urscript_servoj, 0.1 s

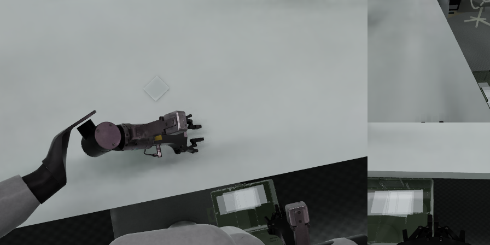R joints -87 11 0 -123 8 -9 -7, 71 -255 -18, 70 -1 -71, -1 -100 1, 1. L joints -40 37 78 -98 -32 19 -30, 292 -91 41, -4 -82 -57, -100 4 2, 25. Camera 144 -29 1109, 17 -4 -99, -21 -98 0
servoj([-1.5129, 0.1934, -0.0008, -2.1438, 0.1444, -0.1634, -0.1160]) # right
rq_move(250) # right
servoj([-0.7005, 0.6373, 1.3679, -1.7164, -0.5560, 0.3260, -0.5200]) # left
rq_move(167) # left

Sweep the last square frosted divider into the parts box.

rq_move(255) # right
servoj([-0.6582, 0.6771, 1.3072, -1.7190, -0.5880, 0.3416, -0.4691]) # left
rq_move(162) # left
